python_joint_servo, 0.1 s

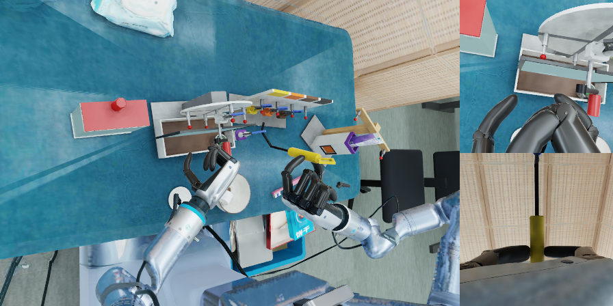R joints 71 -77 14 -124 -72 64 -142, 356 67 407, 99 9 -5, -9 100 1, 15, tips -5 100 107, -24 113 138, -25 80 84, -39 82 69, -57 80 61. L joints -41 -64 7 -108 95 68 76, 374 168 197, 44 -4 -90, 26 -95 17, 39, tips 28 91 119, 56 122 141, 46 80 85, 53 84 62, 67 80 48. Camera 347 493 797, 4 -56 -83, -4 -83 55
right.servo_j([1.235, -1.336, 0.239, -2.161, -1.259, 1.122, -2.479])
right.gripper.move(0.015)
right.move_thumb(-0.005, 0.100, 0.107)
right.move_index(-0.024, 0.113, 0.138)
right.move_middle(-0.025, 0.080, 0.084)
right.move_ring(-0.039, 0.082, 0.069)
right.move_little(-0.057, 0.080, 0.061)
left.servo_j([-0.720, -1.109, 0.115, -1.881, 1.656, 1.191, 1.328])
left.gripper.move(0.039)
left.move_thumb(0.028, 0.091, 0.119)
left.move_index(0.056, 0.122, 0.141)
left.move_middle(0.046, 0.080, 0.085)
left.move_ring(0.053, 0.084, 0.062)
left.move_little(0.067, 0.080, 0.048)

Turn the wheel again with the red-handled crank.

right.gripper.move(0.000)
right.move_thumb(-0.005, 0.100, 0.108)
right.move_index(-0.024, 0.112, 0.138)
left.servo_j([-0.723, -1.203, 0.083, -1.942, 1.569, 1.154, 1.529])
left.gripper.move(0.047)
left.move_thumb(0.029, 0.090, 0.120)
left.move_index(0.056, 0.123, 0.142)
